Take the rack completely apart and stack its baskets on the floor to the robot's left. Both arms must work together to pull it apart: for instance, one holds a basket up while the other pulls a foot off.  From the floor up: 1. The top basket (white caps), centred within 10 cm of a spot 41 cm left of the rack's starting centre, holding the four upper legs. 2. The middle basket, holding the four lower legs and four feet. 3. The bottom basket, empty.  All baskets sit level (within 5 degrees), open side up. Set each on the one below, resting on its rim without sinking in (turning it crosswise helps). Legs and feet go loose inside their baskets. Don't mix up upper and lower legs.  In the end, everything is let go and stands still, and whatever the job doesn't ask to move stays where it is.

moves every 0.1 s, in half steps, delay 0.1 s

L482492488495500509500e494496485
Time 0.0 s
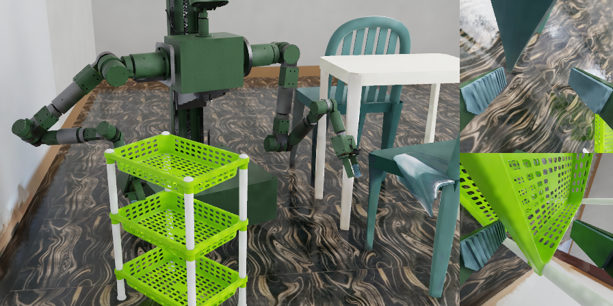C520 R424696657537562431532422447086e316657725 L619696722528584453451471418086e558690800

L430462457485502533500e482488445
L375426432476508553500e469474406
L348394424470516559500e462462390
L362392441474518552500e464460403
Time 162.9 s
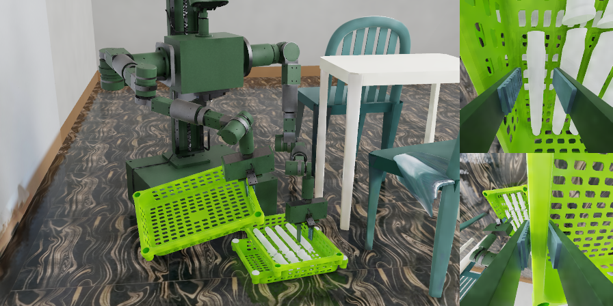C520 R517675638508593535403516480019e436596646 L572749704499600500406499467042e569686787

L473416483485518515518
L467440482482522517505
L465458481481522519500
L465464481482522520500
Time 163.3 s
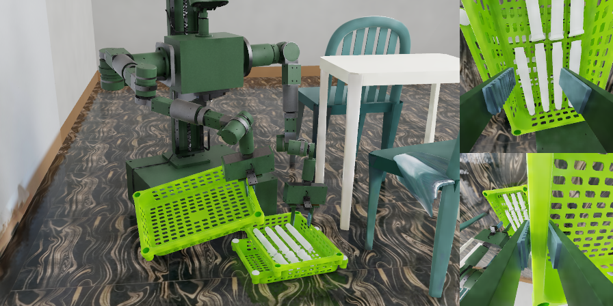C520 R517675638508593535403516480019e436596646 L564735700485598488403484483060e571686788

L465466481482522520500
L465464481481522519500
L465464481481522519500
L465466481482522520500
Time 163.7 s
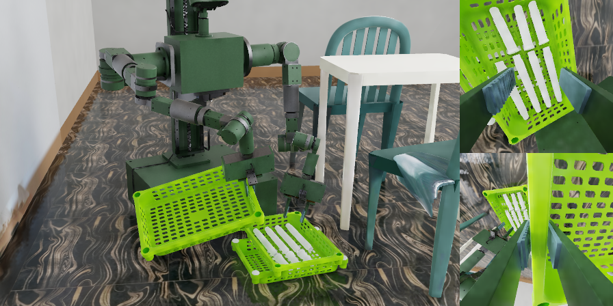C520 R517675638508593535403516480019e436596646 L556727696468592478405468504060e573686790

L465464481482524520500
L466464479481524519500
L465464481482522520500
L465464481482522520500
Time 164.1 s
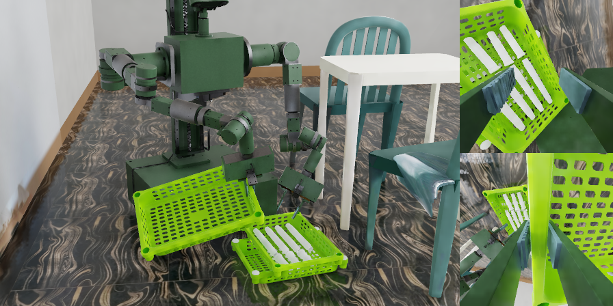C520 R517675638508593535403516480019e436596646 L548719692450582474414456526060e575685789

L465464481481522519500
L465462481482522520500
L465462481482522520500
L463462480482522520500
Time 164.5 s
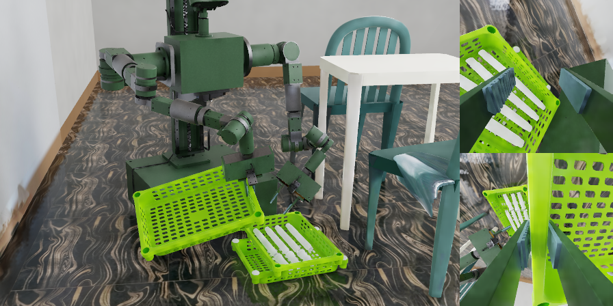C520 R517675638508593535403516480019e436596646 L541711688434570473427449546060e576684786

L463462480482522520500
L465462481481522519500
L466462479480524521500
L466462479481524522500
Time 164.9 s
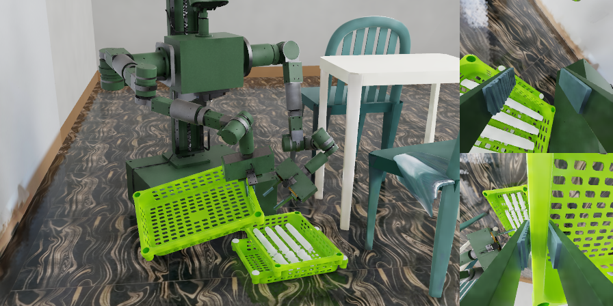C520 R517675638508593535403516480019e436596646 L533704684420555477445448565060e576681780

L465462481482522520500
L463460480482522520500
L465462481482522520500
L465460481481522519500
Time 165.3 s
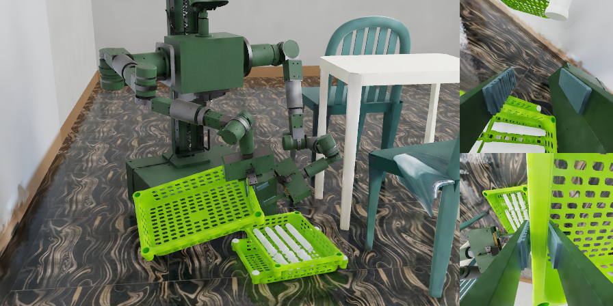C520 R517675638508593535403516480019e436596646 L525696679409539485465451580060e576676771

L463458480481522519500
L463458480481524522500
L465460481482524520500
L480474487490512510500
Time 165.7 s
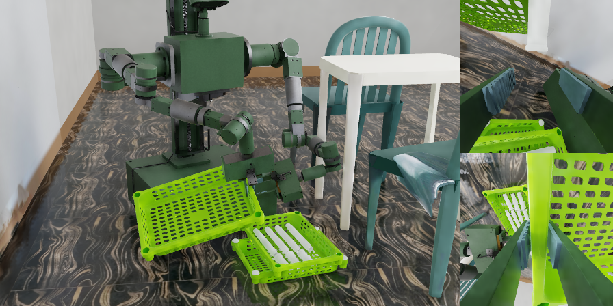C520 R517675638508593535403516480019e436596646 L518688675403523497487460591060e574670762

L496494495
hold
hold
hold
L490494497499500502485
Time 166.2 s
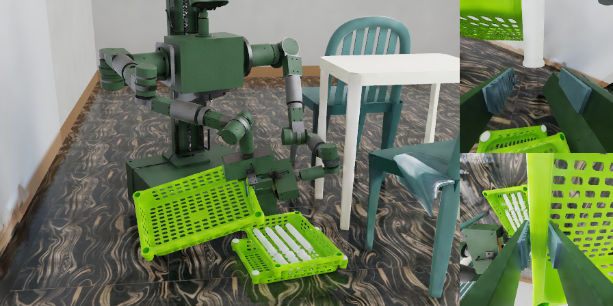C520 R517675638508593535403516480019e436596646 L517686675402522497489462592060e573667758

L478490495499500502485
L473490495502500501494
L484494496
L482492495
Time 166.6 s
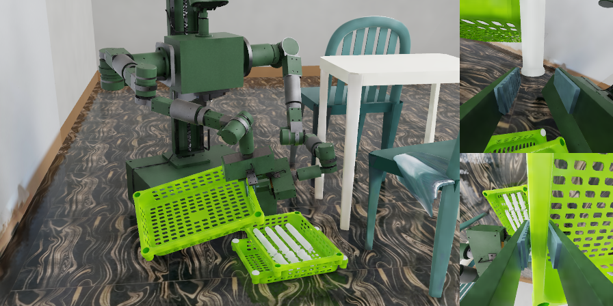C520 R517675638508593535403516480019e436596646 L513685674402521497489461591046e572667757

L477490492e503496495
L474488493499500502500e505496496
L484492496
L494498499500500500460
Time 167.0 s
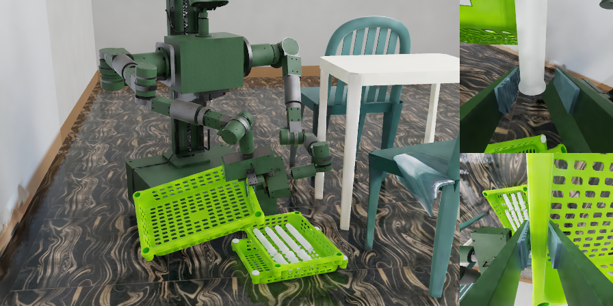C520 R517675638508593535403516480019e436596646 L509683673402521497489461591045e571667757

L500500500500500500460
L500500500500500500470
L500500500500500500473
L500500500500500500473
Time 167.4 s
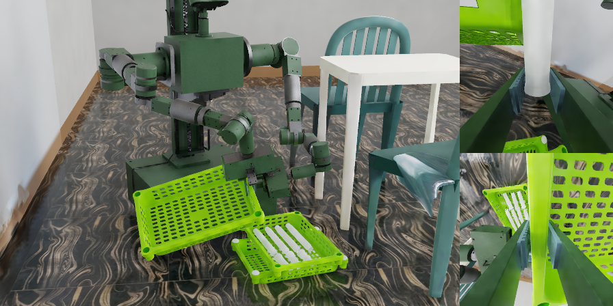C520 R517674638508593536403516480019e436596646 L509683672402521497489461591028e571667757

L500500500500500500473
L499506511507496499490
L498512520514490499490
L498518524517488498490
L498514520514492499490
L500516521508484493490e507538554
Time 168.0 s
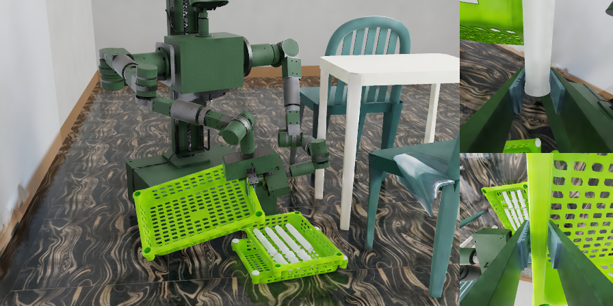C520 R517675640507593537404516479019e437596646 L508683674403521490482455587027e570674765

L501522523504472489490e501554582
L501520519502480492490
R500498496 L498522520503482490490
R499498493 L500526525499474486490
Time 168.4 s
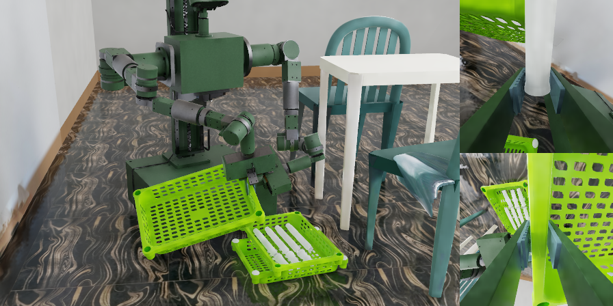C520 R517675638508593535403516480019e437596646 L508687679407529476464454581028e568682779

L501522519494468485490
L503522520494466485490
L500514512495480493490
L534482521506492494490
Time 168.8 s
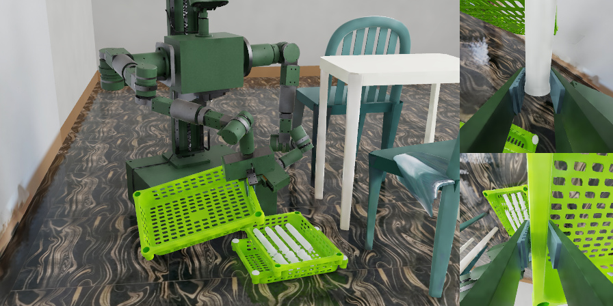C520 R517675638508593535403516480019e436596646 L508691683417536457445461574027e565688792

L569446536511492492490
L545466522506494494490
L513494505
hold
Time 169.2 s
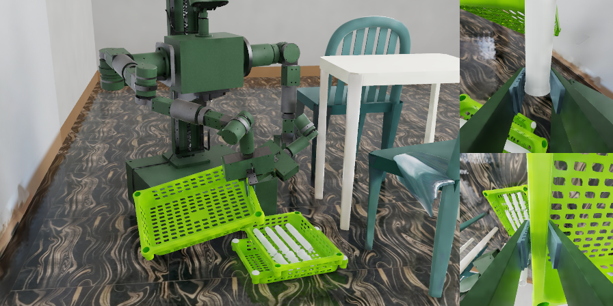C520 R517675638508593535403516480019e436596646 L517684687421541455440460569027e568688795

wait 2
L505508496503498499490e499500497
L518532487510494494490e500498491
L538564475523488487490e498494483
L557590470533480481490e497492476
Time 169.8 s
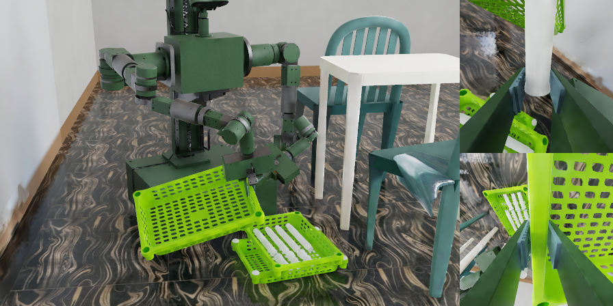C520 R517675638508593535403516480019e436596646 L521692684425549455435457563027e567688793

L574606469537474477490e496492473
L586616476542470473490e495490468
L600618484548466471490e495486463
L608612495548462469490e494484460
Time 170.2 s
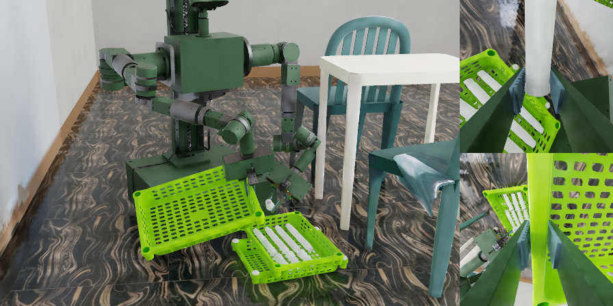C520 R517675638508593535403516480019e436596646 L540717680446575461416456531027e566686786

L610600507545462468490e495486463
L607586517543464467490e494484465
L601570523539464466490e496484466
L589552525531468472490e495486472
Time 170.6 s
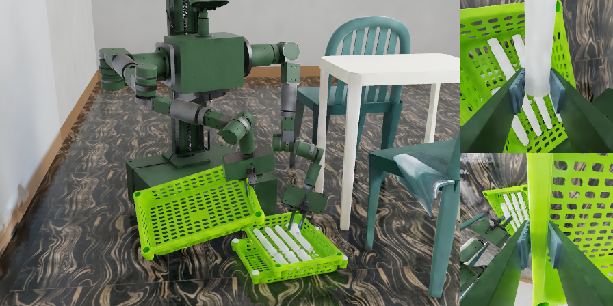C520 R517675638508593535403516480019e436596646 L560735683473593477404472496027e565683780

L575536525525474475490e495488475
L556522519519480481490e496490482
L531510510510490490490e498494487
L510504503e499498497
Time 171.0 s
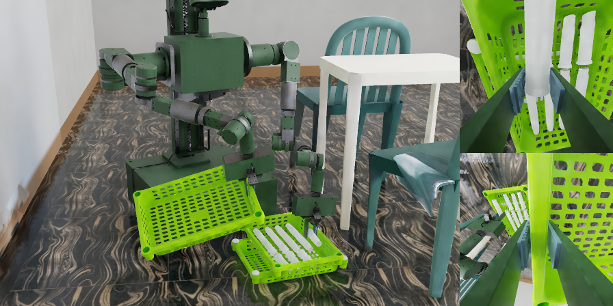C520 R517675638508593535403516480019e436596646 L575742687493599491404491475027e565681775

hold
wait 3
L503510499501498498490e497498496
L506534497505494496490e497494489
L511558497510490494490e495488479
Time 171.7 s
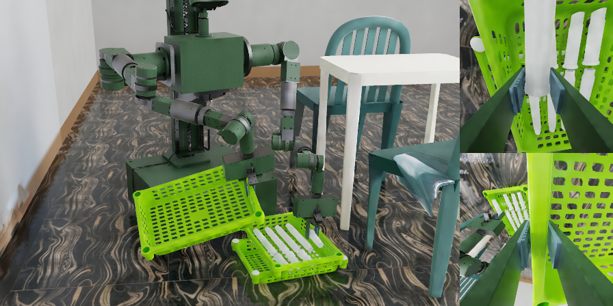C520 R517675638508593535403516480019e436596646 L576745688495600493404493473027e564680773

L511570501513490493490e494486474
L508560502511492492490e496486477
L506538501506496494490e497492485
L503514499e498496495
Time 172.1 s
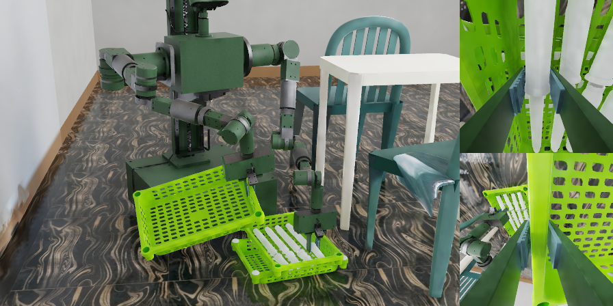C520 R517675638508593535403516480019e436596646 L578758688500600501406500467027e563678770

hold
hold
hold
hold
L500500500500500500515
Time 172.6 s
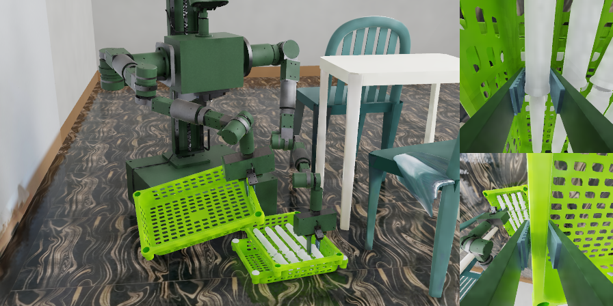C520 R517675638508593535403516480019e436596646 L578758688500600501406500467027e563677769

L500500500500500500515
L500500500500500500510
hold
hold
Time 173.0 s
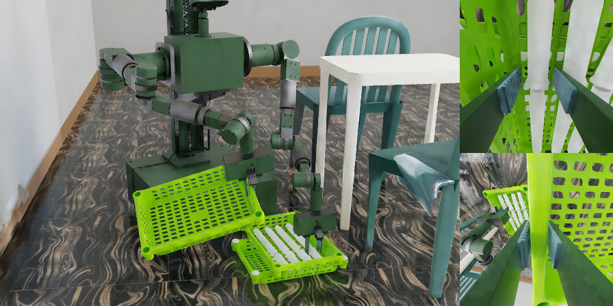C520 R517675638508593535403516480019e436596646 L578758688500600501406500467042e563677769

hold
L501456503
L501412503
L502400505496506500517
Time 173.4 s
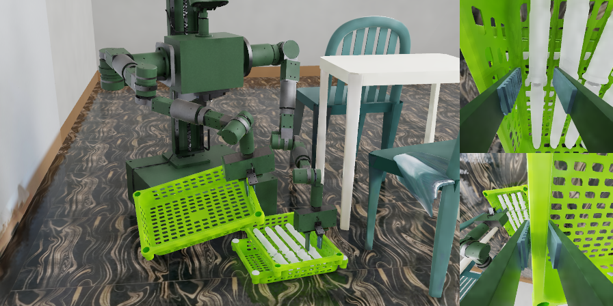C520 R517675638508593535403516480019e436596646 L578749688500600500406500466042e563678771

L500402512491510500517e515512522
L500402521488512498505e521516532
L504402523485516499500
L504404527480520498500
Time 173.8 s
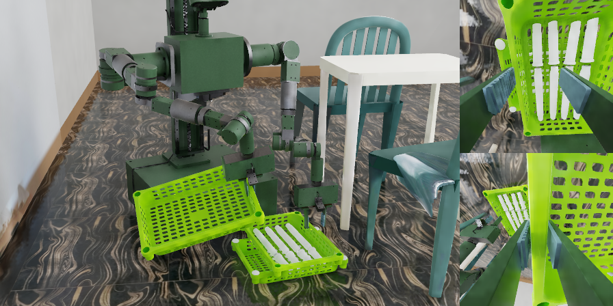C520 R517675638508593535403516480019e436596646 L578726691501600491403498476059e566681775

L503406531480520496500
L502404533480520496500
L502406533479522497500
L504402530479522497500
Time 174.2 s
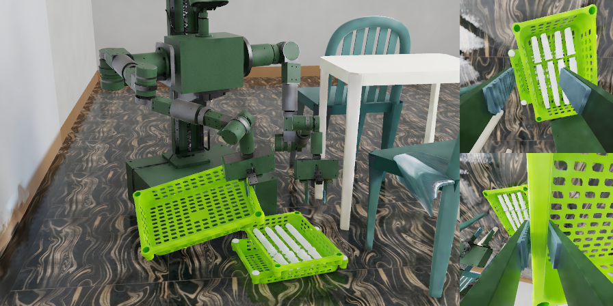C520 R517675638508593535403516480019e436596646 L579705698500597474400498492059e569683782

L503402531480522496500
L501446519488514498500
L501488503
hold
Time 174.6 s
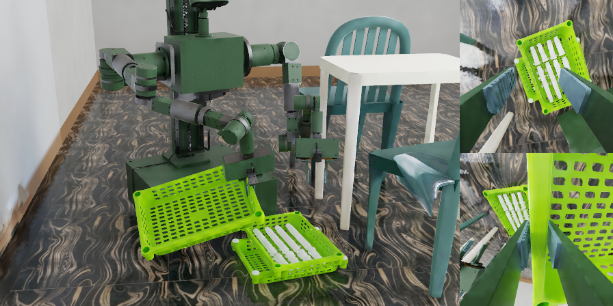C520 R517675638508593535403516480019e436596646 L579693702499594466400500503059e572684784

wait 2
R500500500498498499490e500500500
R500502500498494499490e502500501
R502506501497490496490e504500502
R503510504496484495490e500500500
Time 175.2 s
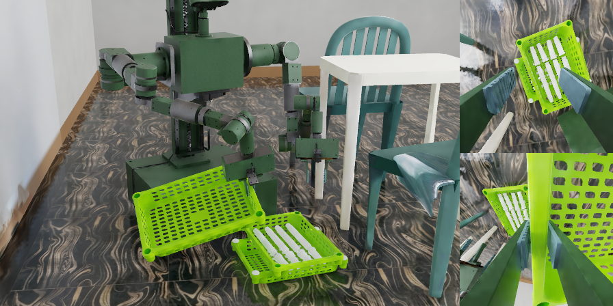C520 R517675638508593535404517476019e436596646 L579693702499594466400500503059e572684784

R503514504494478494490e502502501
R503516506492474493490e500502500
R502518505490470493490e498502499
R503520506490466490490e498502499
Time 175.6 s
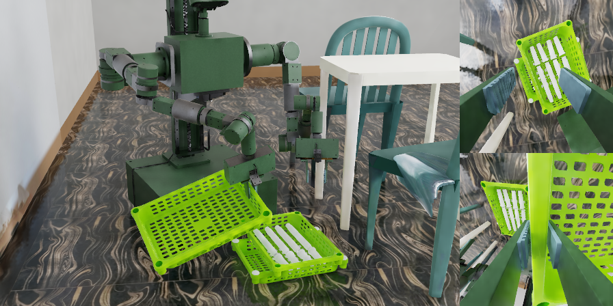C520 R518677639507595532411520460019e437596646 L579693702499594466400500503059e572684784

R504524509490462490490e498502499
R503526511490458490490e502502501
R504526509488456489490e500502500
R505526512488450489490e500502500
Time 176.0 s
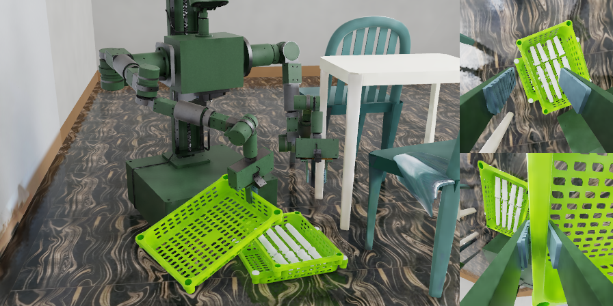C520 R519683641505597525432522430019e437597646 L579693702499594466400500503059e572684784

R504530514488446489490e502504501
R503532515488446489490e500504500
R502532517488444489490e500502500
R503532520488440489490e502502501
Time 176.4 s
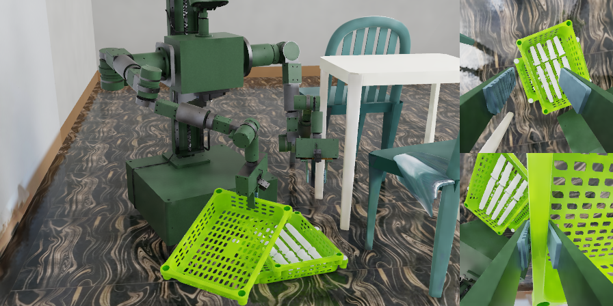C520 R519690645504598518468519407019e437598647 L579693702499594466400500503059e572684784

R502532522490438490490e502504501
R501532523490436490490e502504501
R501532523488436489490e502504501
R502532526487434491490e502504501
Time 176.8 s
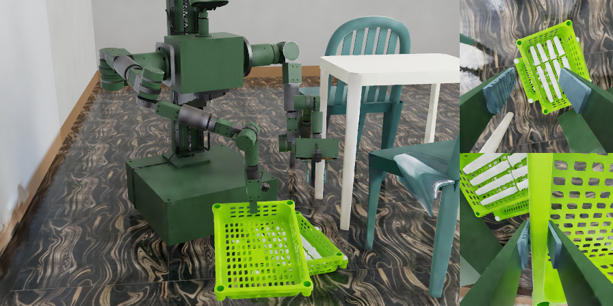C520 R520696649505599513511512401019e438598647 L579693702499594466400500503059e572684784

R500532530490434493490e505504503
R499532531490432493490e504504502
R499528531491432491490e500504500
R496528532491434491490e500502500
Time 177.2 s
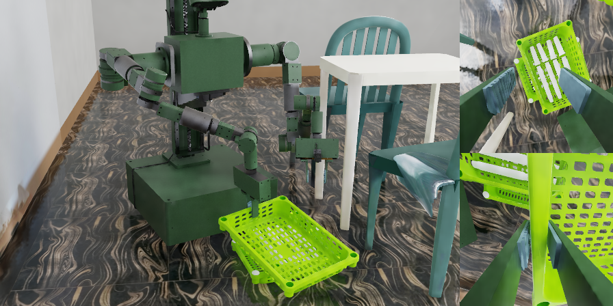C520 R519704656506600507564502423019e438599647 L579693702499594466400500503059e572684784

R493528533490436493490e502502501
R493528533492436493490e504504502
R494528536492438493490e504504502
R493526535492442493490e504504502
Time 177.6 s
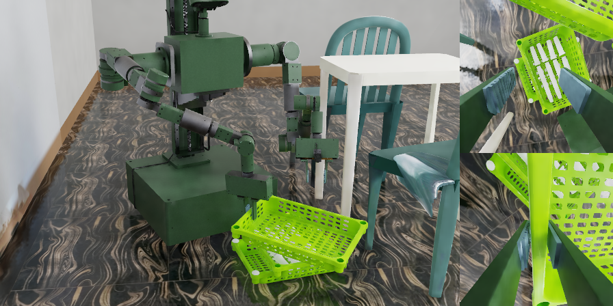C520 R518710663508600504592494462019e439600647 L579693702499594466400500503059e572684784

R493522535494442494490e502502501
R490520535496444495490e502502501
R491520534496448495490e502502501
R490518531494454494490e502502501
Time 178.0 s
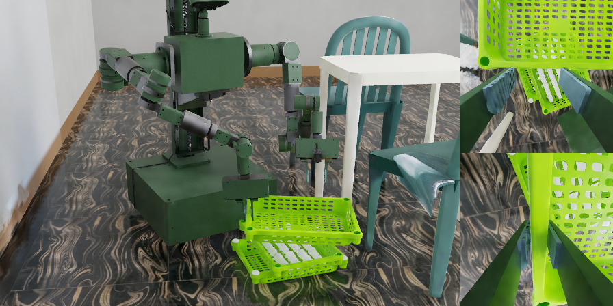C520 R516715670510599504599490504019e439600648 L579693702499594466400500503059e572684784

R490516531496456495490e500502500
R492514527497460496490e502502501
R491514525498464495490e500502500
R492512523497468496490e500500500
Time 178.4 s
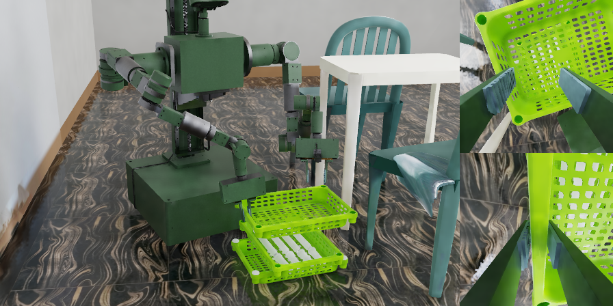C520 R514718676512599505593487535019e440601648 L579693702499594466400500503059e572684784

R492508519497474496490e502502501
R494506515497480496490e498500499
R497504510498486499490e500500500
R499502506500492500490e500500500
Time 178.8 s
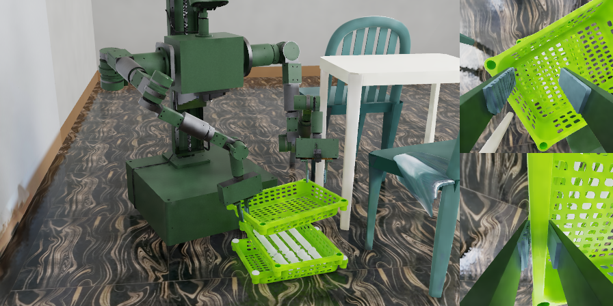C520 R513720679513599505586486549019e440601648 L579693702499594466400500503059e572684784

R500500504e498500499
hold
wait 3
R500540504502512501490e511526508
R499614515503534506490e533574532
